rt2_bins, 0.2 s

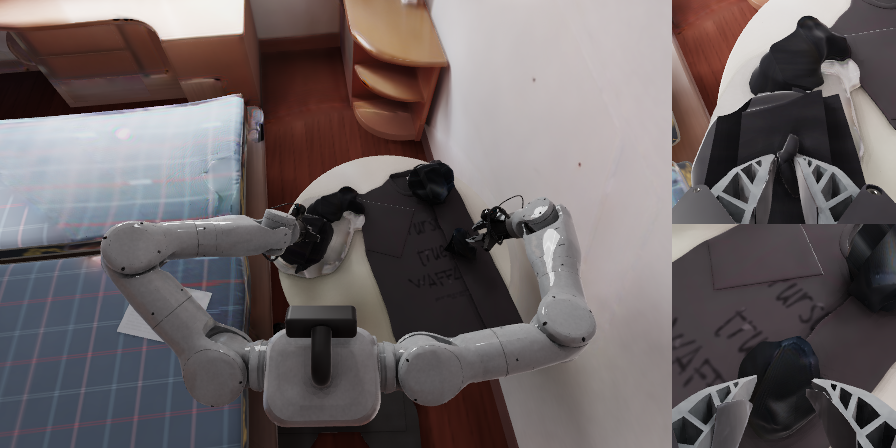R 423 -456 141, 25 44 -86, 87 -49 0, 43. L 426 81 164, 45 -18 -87, -37 -93 0, 13. Camera -84 -33 1200, 46 1 -89, 1 -100 -1

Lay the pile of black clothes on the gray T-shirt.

0 128 128 128 128 128 128 114 128 128 136 128 129 128 255
